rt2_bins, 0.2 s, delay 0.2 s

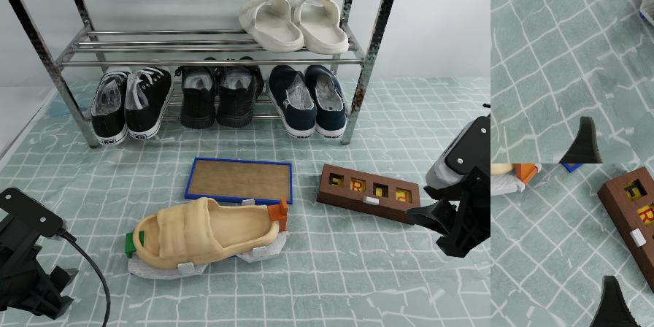R 238 -204 202, 55 26 -79, 67 -71 23, 41. L 191 303 132, 56 3 -83, -43 -84 -32, 56. Camera 2 35 527, 69 0 -72, -1 -100 0

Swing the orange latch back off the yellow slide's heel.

0 139 147 124 122 138 154 146 135 123 125 128 142 103 108
